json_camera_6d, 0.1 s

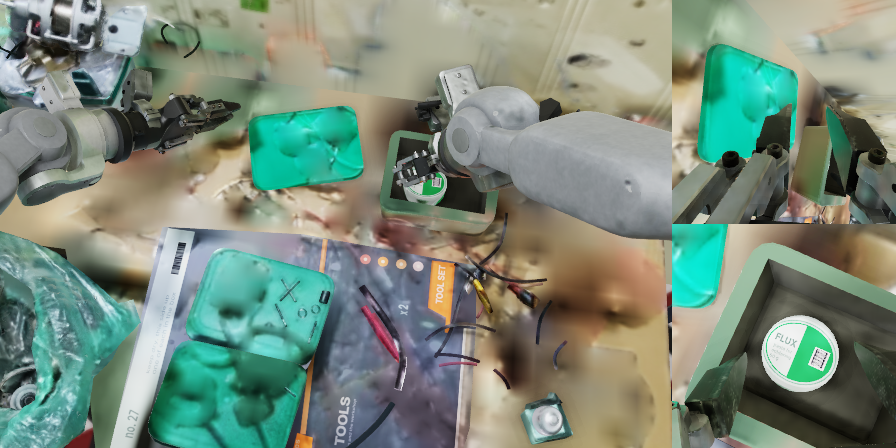R 134 -79 1079, -12 7 99, 94 -30 14, 74. L -148 -157 1039, 69 -26 68, 54 -45 -72, 23. Camera 1010, 0 -42 -91
{"right": {"position": [0.134, -0.079, 1.079], "rotation": [-0.310, -0.950, 0.027, 0.942, -0.304, 0.140], "gripper": 0.074}, "left": {"position": [-0.148, -0.157, 1.039], "rotation": [-0.487, -0.857, 0.170, 0.536, -0.447, -0.717], "gripper": 0.023}}

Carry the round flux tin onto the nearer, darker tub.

{"right": {"position": [0.134, -0.077, 1.084], "rotation": [-0.311, -0.950, 0.026, 0.942, -0.305, 0.139], "gripper": 0.074}, "left": {"position": [-0.148, -0.158, 1.038], "rotation": [-0.488, -0.856, 0.170, 0.535, -0.447, -0.716], "gripper": 0.024}}
